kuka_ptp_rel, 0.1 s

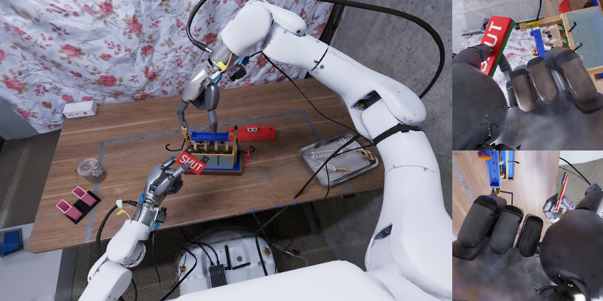R joints 30 -37 -67 -93 15 8 74, 461 27 400, -38 -7 -92, -65 -68 32, 90, tips -57 -105 237, -61 -211 243, -20 -140 138, -1 -142 133, 16 -150 128. L joints 91 48 4 -134 -42 -6 8, 411 86 296, 11 -98 17, 85 0 -53, 6, tips -79 153 209, -78 172 214, -43 153 124, -25 150 119, -9 162 112. Camera 41 38 878, 56 -10 -83, -18 -98 0

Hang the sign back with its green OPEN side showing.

R: PTP_REL {A1 2.40, A2 -0.43, A3 -3.29, A4 -0.07, A5 1.98, A6 -3.11, A7 -1.09}
R: GRIP(92.4)
L: PTP_REL {A1 0.03, A2 0.24, A3 0.01, A4 -0.33, A5 3.59, A6 -0.36, A7 1.61}
L: GRIP(0.0)
